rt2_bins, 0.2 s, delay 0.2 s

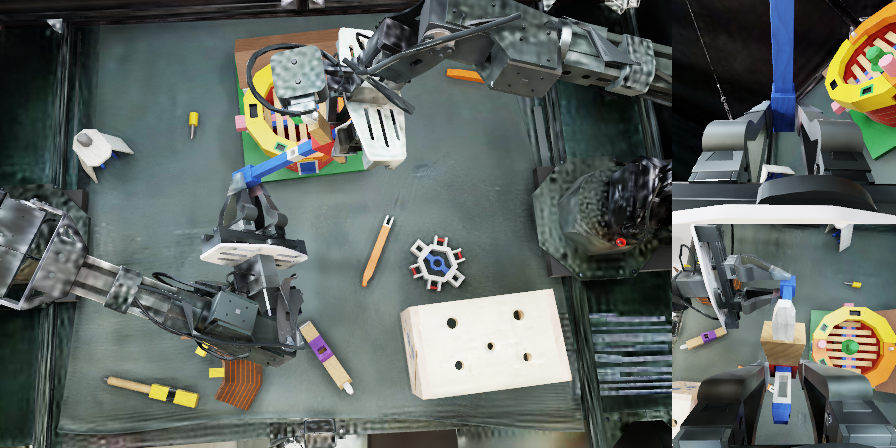R 50 -40 298, -10 43 -90, 99 13 -5, 22. L 30 78 214, 96 22 -15, 2 -62 -78, 17. Camera -191 -26 901, 23 -2 -97, -5 -100 0

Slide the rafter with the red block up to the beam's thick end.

0 128 129 126 134 130 128 255 128 128 128 128 128 128 255
